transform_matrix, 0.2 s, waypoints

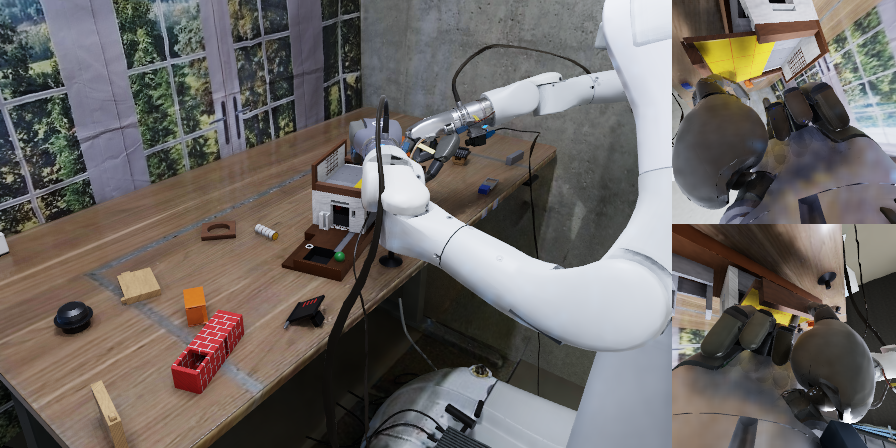R 380 -20 126, -5 52 -85, -98 -18 -5, 16, tips -66 -147 227, -63 -170 226, -38 -144 129, -10 -143 128, 2 -156 117. L 408 44 170, 33 -48 -81, 78 -34 52, 67, tips -74 125 224, -73 206 224, -30 148 125, -9 148 127, 6 160 114. Camera -58 863 550, 51 -71 -48, -81 -58 0
right matrix: 0.178 -0.983 -0.051 0.380 -0.837 -0.178 0.517 -0.020 -0.517 -0.050 -0.854 0.126; gripper: 0.016; thumb: -0.066 -0.147 0.227; index: -0.063 -0.170 0.226; middle: -0.038 -0.144 0.129; ring: -0.010 -0.143 0.128; little: 0.002 -0.156 0.117
left matrix: 0.525 0.785 0.328 0.408 0.808 -0.339 -0.481 0.044 -0.266 0.518 -0.813 0.170; gripper: 0.067; thumb: -0.074 0.125 0.224; index: -0.073 0.206 0.224; middle: -0.030 0.148 0.125; ring: -0.009 0.148 0.127; little: 0.006 0.160 0.114

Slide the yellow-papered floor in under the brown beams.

right matrix: 0.178 -0.983 -0.053 0.383 -0.837 -0.180 0.517 -0.020 -0.518 -0.047 -0.854 0.125; gripper: 0.018; thumb: -0.065 -0.147 0.227
left matrix: 0.525 0.785 0.329 0.408 0.809 -0.340 -0.480 0.044 -0.265 0.518 -0.813 0.170; gripper: 0.070; index: -0.073 0.205 0.225
